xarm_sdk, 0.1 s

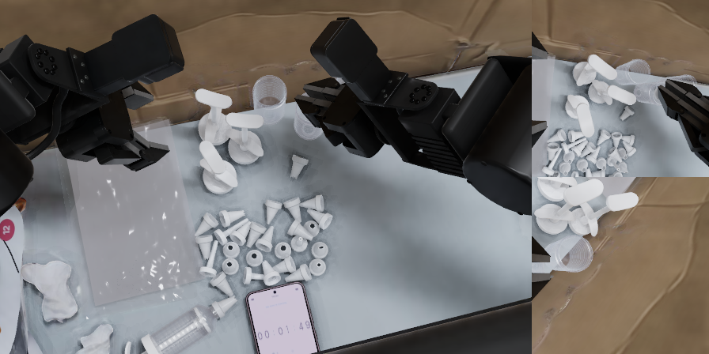R 422 -72 120, 51 43 -74, 64 -77 0, 10. L 409 119 193, 4 -42 -91, -100 -9 0, 53. Camera 160 45 921, 22 -5 -97, -22 -98 0
right.set_servo_cartesian([422.1, -71.8, 119.6, -180.0, -41.9, 40.0])
right.set_gripper_position(79)
left.set_servo_cartesian([408.5, 119.3, 192.9, -179.9, -25.1, -84.8])
left.set_gripper_position(427)

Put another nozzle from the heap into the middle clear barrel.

right.set_servo_cartesian([422.2, -71.9, 119.5, -180.0, -41.9, 40.1])
right.set_gripper_position(199)
left.set_servo_cartesian([408.6, 119.4, 192.8, -179.9, -25.2, -84.8])
left.set_gripper_position(433)
